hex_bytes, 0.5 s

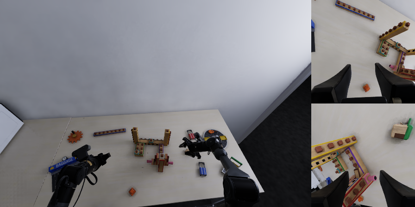R 207 834 383, -55 80 24, 63 59 -50, 56. L -268 695 257, 5 84 54, 87 -30 40, 46. Camera 971, 2 72 69, 100 -2 0

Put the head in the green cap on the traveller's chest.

8DC8BC7FA858853C556C58017F28048008008008BD
